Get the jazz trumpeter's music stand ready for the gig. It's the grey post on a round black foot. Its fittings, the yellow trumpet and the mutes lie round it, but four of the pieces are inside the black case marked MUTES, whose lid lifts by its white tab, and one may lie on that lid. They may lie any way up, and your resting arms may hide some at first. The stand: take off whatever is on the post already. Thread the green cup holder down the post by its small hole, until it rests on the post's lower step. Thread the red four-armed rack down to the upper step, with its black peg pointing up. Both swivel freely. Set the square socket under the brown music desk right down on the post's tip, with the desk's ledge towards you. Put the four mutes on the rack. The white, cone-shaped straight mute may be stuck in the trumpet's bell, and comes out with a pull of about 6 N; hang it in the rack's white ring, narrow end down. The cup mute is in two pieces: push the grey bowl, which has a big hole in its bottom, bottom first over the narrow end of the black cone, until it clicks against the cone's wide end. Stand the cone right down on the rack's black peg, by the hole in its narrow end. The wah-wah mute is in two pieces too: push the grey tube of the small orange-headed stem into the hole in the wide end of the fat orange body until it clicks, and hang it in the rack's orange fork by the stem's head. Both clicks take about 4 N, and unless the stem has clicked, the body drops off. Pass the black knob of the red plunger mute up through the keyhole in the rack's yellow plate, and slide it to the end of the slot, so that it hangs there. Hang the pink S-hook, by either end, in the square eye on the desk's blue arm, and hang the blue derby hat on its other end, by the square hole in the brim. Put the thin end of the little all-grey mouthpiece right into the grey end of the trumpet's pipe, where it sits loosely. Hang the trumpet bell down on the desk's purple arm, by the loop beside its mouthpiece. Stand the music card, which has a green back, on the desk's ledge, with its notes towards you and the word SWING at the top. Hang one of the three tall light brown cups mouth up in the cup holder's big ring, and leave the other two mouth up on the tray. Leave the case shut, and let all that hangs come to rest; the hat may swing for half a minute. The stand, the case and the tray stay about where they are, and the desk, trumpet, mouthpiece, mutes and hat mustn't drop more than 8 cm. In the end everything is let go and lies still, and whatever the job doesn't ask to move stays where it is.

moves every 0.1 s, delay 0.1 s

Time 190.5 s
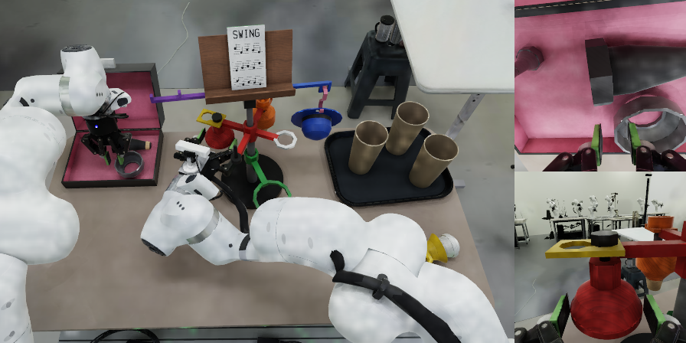C558 R481704405540503592592498460087e550651291 L399739405500596473600501501033e403640309

L501506499
L500504499
hold
L501500500500500499468
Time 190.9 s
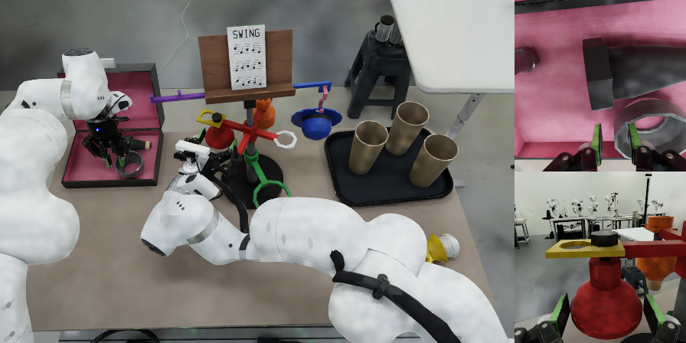C558 R481704405540503592592498460087e550651291 L399741405500596473600501501033e403640309

L501500500500500499468
L501500500500500500471
L500500500500500500481
L500500500500500500491
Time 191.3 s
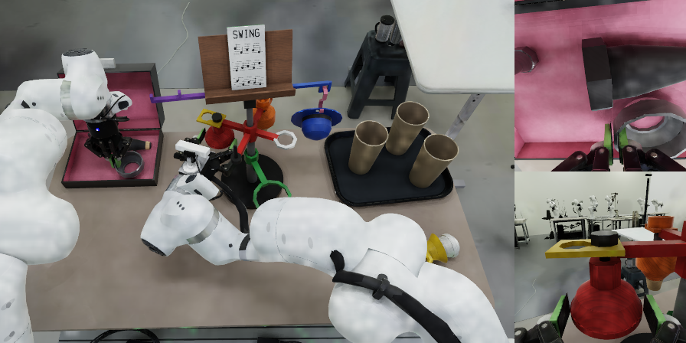C558 R481704405540503592592498460087e550651291 L399741405500596473600500501006e403640309

L500500500500500500495
L500500500500500500495
L500500500500500500495
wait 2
R496500490 L500489500
R492499480 L500479500
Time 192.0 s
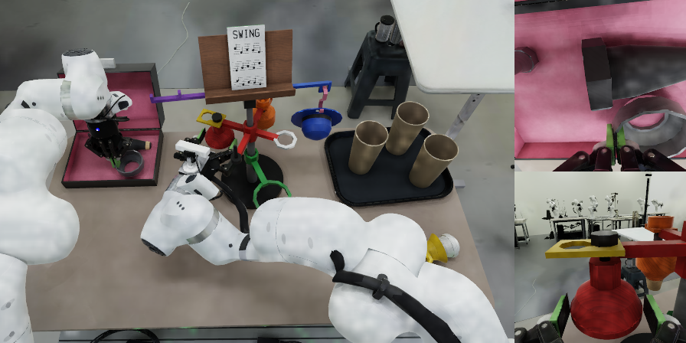C558 R480704404539504592592498461087e550651291 L399741405500596473600500501005e403640309

R489498471499500501500 L502467498500500499495
R490498470499501502500 L503465496
R495499482 L502478497
R496498481496503507500 L510491488502500494495
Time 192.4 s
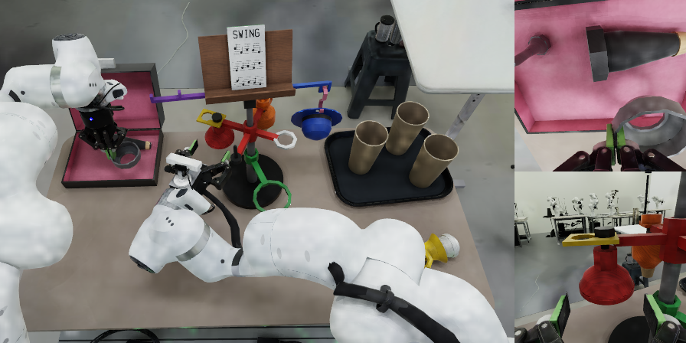C558 R476703393540505592592500460087e549648287 L400727404501597474600499501005e402634304

R496496477491505513500 L518500478504501490495
R493490469489506515500 L521498471505501488495
R494491469489506514500 L521496472505501489495
R496495472489506514500 L523499476506501488495
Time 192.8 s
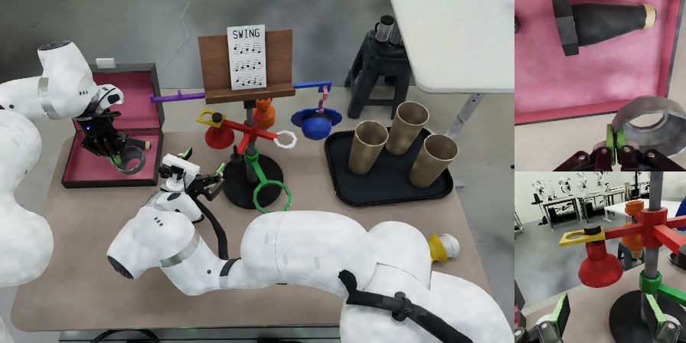C558 R473701383543524587588511454087e550645284 L407726395514597478599486499005e401627295

R496492473489506515500 L523499476507501488495
R496488472489506515500 L522496475507501488495
R495489471489506515500 L523496476506501489495
R496489472489506514500 L524496477506500489495
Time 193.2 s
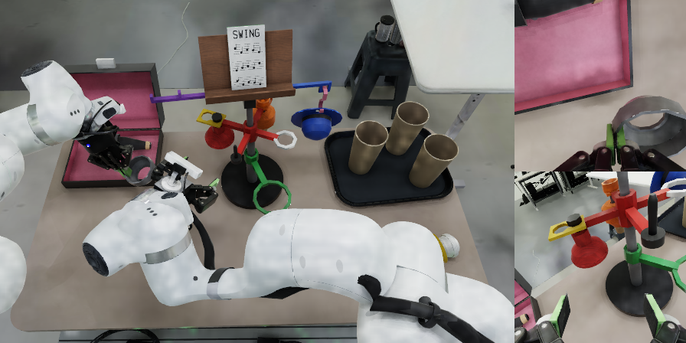C558 R471697370542547578579522444087e553639281 L417725385530595487595470495005e400619282

R496488473489506514500 L525495478507500489495
R497486473489506515500 L524493478508501488495
R497485474488505515500 L525493478508501488495
R498484475488505514500 L525493480508501489495
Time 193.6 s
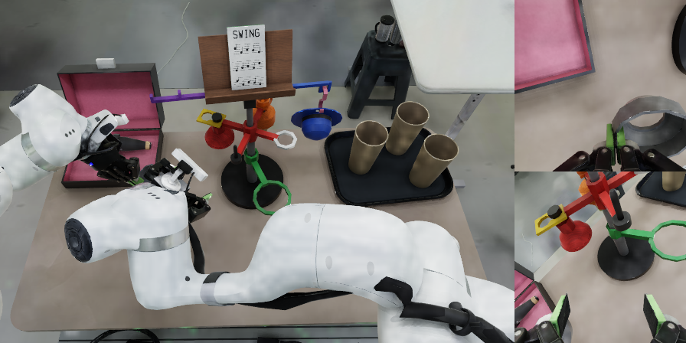C558 R468690357535570563567529431087e559633278 L428722375547588496588453490005e399614269

R498484475488506514500 L525492480508501489495
R498482475488506514500 L526490481508501488495
R498480476488505514500 L526490481509501488496
R500480478488506513500 L526489482509501489495
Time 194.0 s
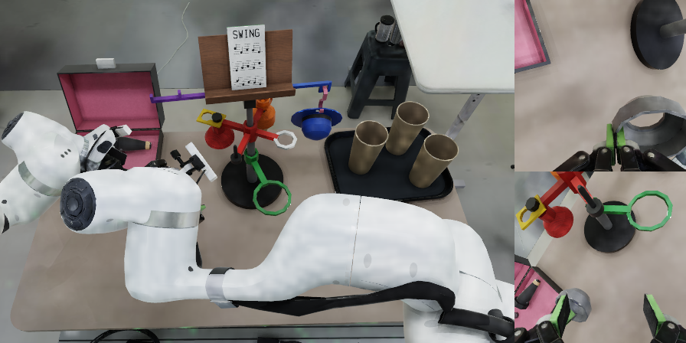C558 R467683348524584549555530422087e564628276 L438719367559581504580442483005e399611258

R500481478488506513500 L526488482510501489495
R500482482488506512500 L525485483510501488495
R501482485488506511500 L525485483510501488495
R501503495492504506500 L524483484511502488495
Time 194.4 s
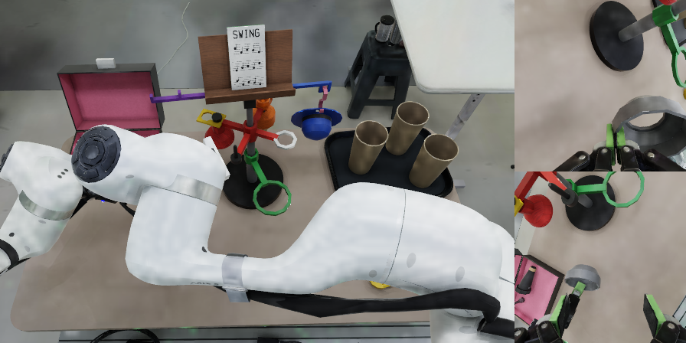C558 R467674339511594532542524413087e570624274 L449713360571569513569433473005e397610247

R502520503496502503500 L524482486512502488495
R501520504 L523479486513503487495
R501505501 L522478486513503487496
R501495498 L512486492507501492496
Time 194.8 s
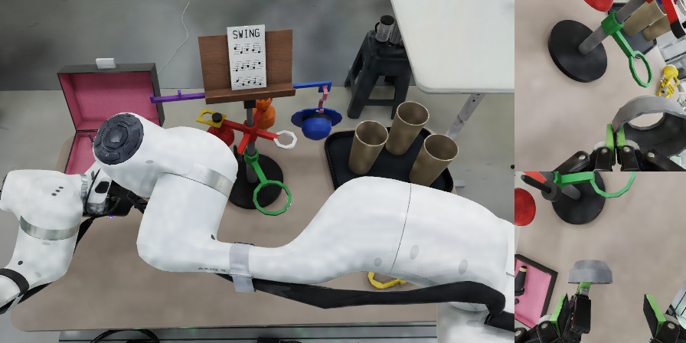C558 R467679340507596526538521410087e572623275 L459705353583552520555428457005e395611239

R501499498 L509487494507501493496
L510484495509503492496
L511483492509503491496
L505490495505501495496
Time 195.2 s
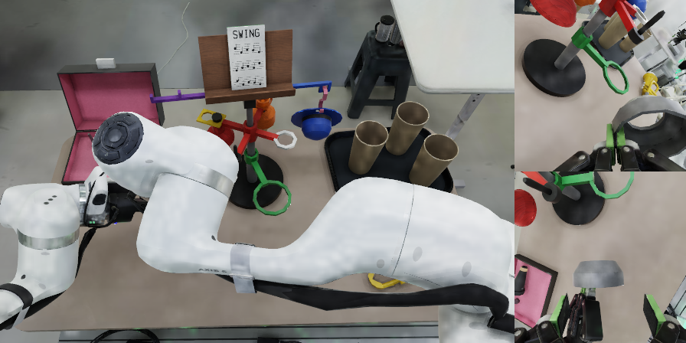C558 R468678339507596526538521410087e573623274 L464699350589540523546429447005e393611234

L504490498504501496496
L504489498505502496496
L504489498504502495496
L502491498504501496496
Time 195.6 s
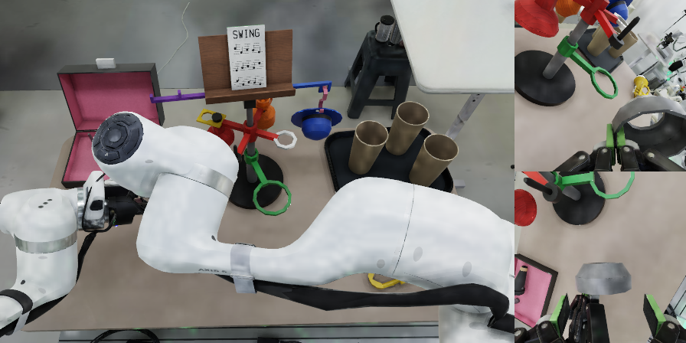C558 R468678339508596526538521410087e573623274 L466695348592533523540430441005e392612232

L503492498504501497496
L503492498503501496496
L503491498503501496496
L501493499503501497496
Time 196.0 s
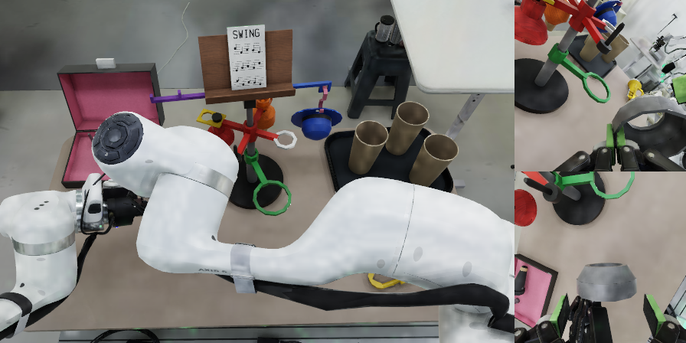C558 R468678339508596526538521410087e573623274 L467693347593529523537431438005e391612231

L501496500
L500498501
hold
hold
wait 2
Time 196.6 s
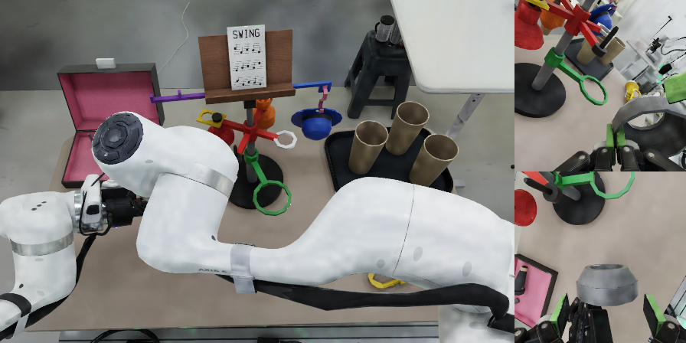C558 R468678339508596526538521410087e573623274 L467692347594527523535432436005e391612231

hold
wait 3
R500509502
R501516504500500501500
R500519505
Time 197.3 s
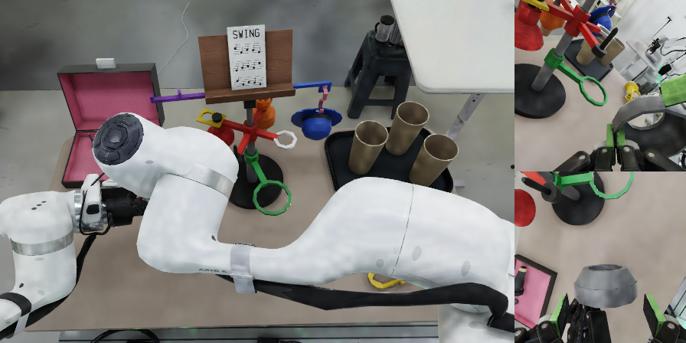C558 R468680340508596526538521410087e573623275 L467692347594526523535432436005e391612232

R501510502
R501505500
R501506501
R501510502
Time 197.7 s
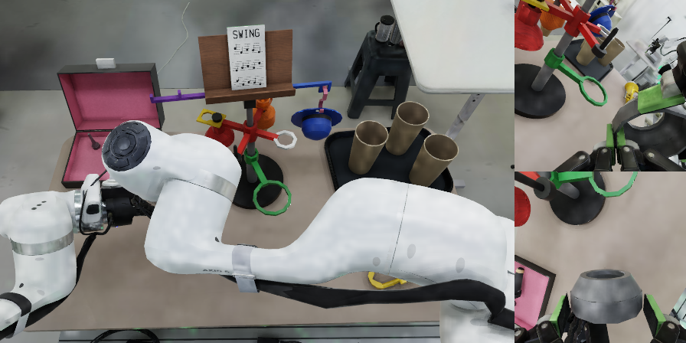C558 R468685341507596526538521410087e573623275 L467692347594526523535432436005e391612232

R501509502
R500504501
R500504501
R500506501
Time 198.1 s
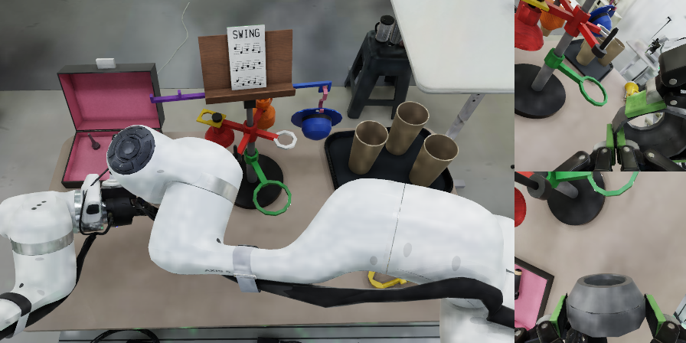C558 R468687341507596526538521410087e574623275 L467692347594526523535432436005e391612232

R500508502
R500504502
hold
R500500500500500501460
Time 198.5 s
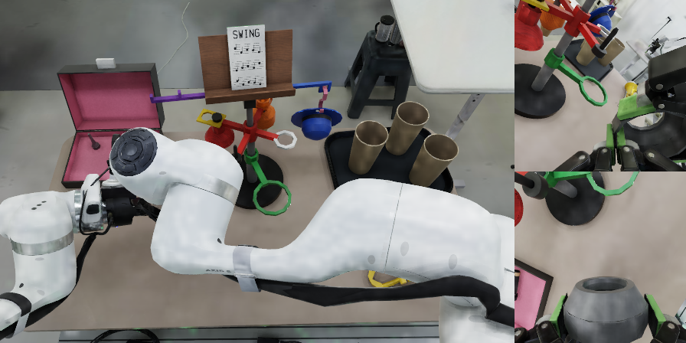C558 R468689342507596526538521410087e574623276 L467692347594526523535432436005e391612232

R500501500500500501460
R501501500500500500460
R501500500500500500460
R501500500500500500460
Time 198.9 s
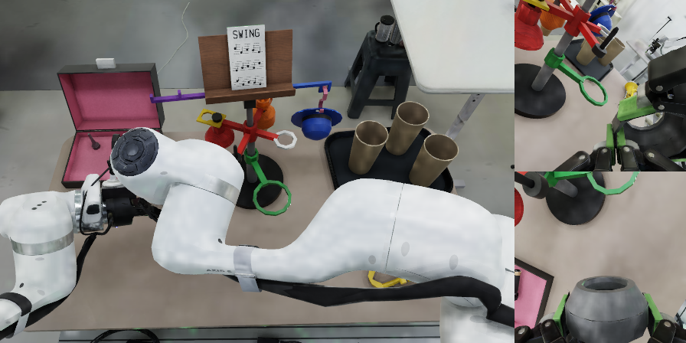C558 R468689342506596526538522410083e574623275 L467692347594527523535432436005e391612232

R501500500500500500460
hold
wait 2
L500500500500500500528
L500500500500500500528
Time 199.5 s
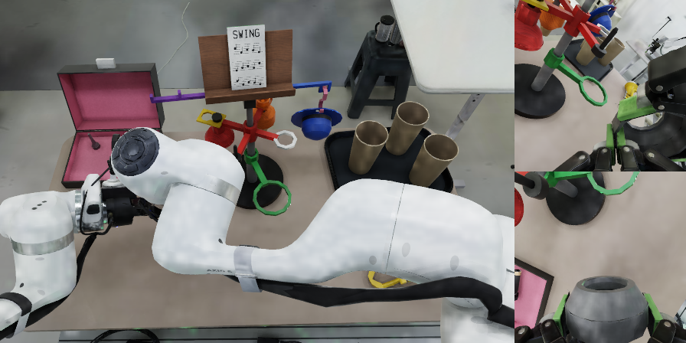C558 R468689342506596526538522410083e574623275 L467692347594526522535432436006e391612232

L500500500500500500526
R498498499 L500500499500500500516
R498499499 L491498496500500500507
L481495494
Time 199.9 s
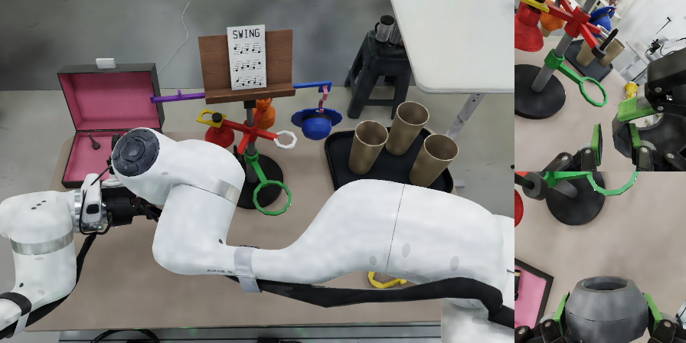C558 R468689342506596526538522410083e574623275 L466691347594526523535432436033e391612230

L471493493500501501500
L469493494
L473501506501504505500
L478509517503507509500
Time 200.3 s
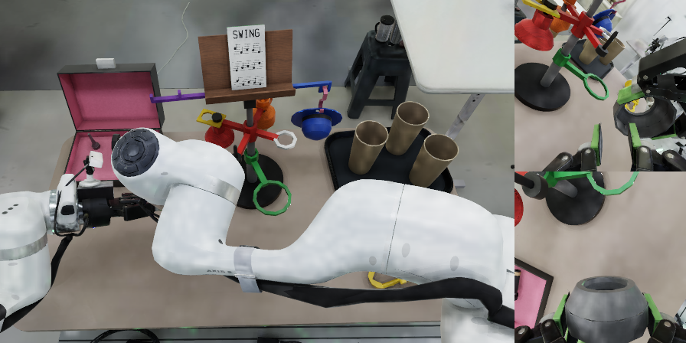C558 R468689342506596526538522410083e574623275 L455689346593528522535433435033e390613227

R500498497500494503490 L482513527503508511537
R501497495500488506490 L482513528503508511537
R505496493501485508490 L480511525503508511535
R505496491501483508490 L480511525503508511525
